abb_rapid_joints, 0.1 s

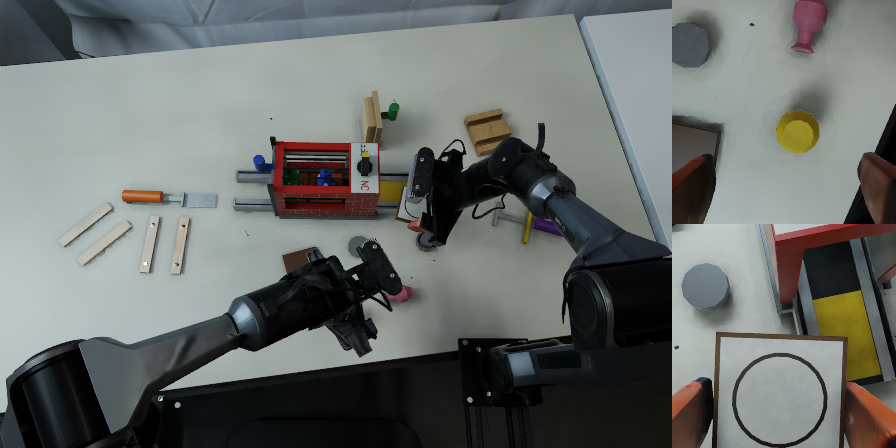R joints 1 92 -46 36 48 -91, 282 -204 100, 14 41 -90, 92 -38 -3, 64. L joints -62 101 -69 -1 51 1, 131 -52 119, 10 -19 -98, -94 -34 -3, 77. Camera 6 -2 869, 32 -7 -94, -14 -99 2
T_ROB_R: MoveAbsJ [0.5,92.2,-45.9,36.1,47.6,-91.4], vmax, fine, tool0;
T_ROB_R: g_MoveTo 63.6;
T_ROB_L: MoveAbsJ [-62.1,101.0,-69.1,-0.8,50.7,1.1], vmax, fine, tool0;
T_ROB_L: g_MoveTo 77.4;

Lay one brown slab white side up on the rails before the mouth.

T_ROB_R: MoveAbsJ [3.0,100.5,-54.7,31.6,48.8,-93.0], vmax, fine, tool0;
T_ROB_R: g_MoveTo 52.4;
T_ROB_L: MoveAbsJ [-62.1,106.6,-73.9,-1.8,56.8,-0.7], vmax, fine, tool0;
T_ROB_L: g_MoveTo 77.2;
